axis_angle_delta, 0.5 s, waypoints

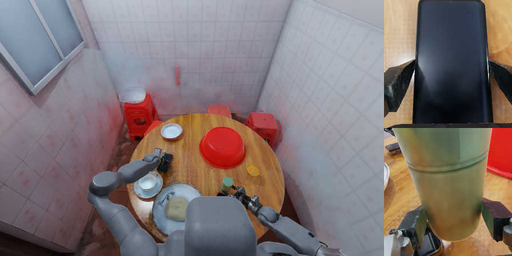R 444 -155 74, 68 64 -35, 68 -73 -1, 60. L 667 293 24, 54 -12 -83, -23 -97 0, 80. Camera -75 57 1192, 69 2 -72, 3 -100 0

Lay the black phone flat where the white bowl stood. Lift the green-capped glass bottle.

right position: 3.8 5.0 1.2; rotation: 0.02 -0.14 0.99 6.6; gripper: 1.9
left position: 0.8 -6.0 1.1; rotation: -0.50 -0.85 -0.14 1.5; gripper: 3.9
